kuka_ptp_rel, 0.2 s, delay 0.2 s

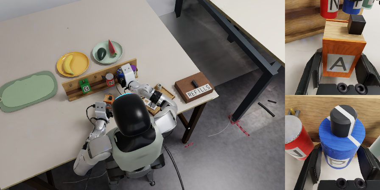R joints -36 -31 30 -7 64 35 -38, 410 -85 105, 90 16 -40, 16 -99 -3, 48. L joints -1 36 -34 -23 -30 12 11, 301 31 64, 83 -52 -19, -53 -85 0, 42. Camera -331 101 1104, 49 -21 -84, -38 -93 1

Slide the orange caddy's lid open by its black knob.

R: GRIP(9.8)
L: GRIP(0.4)
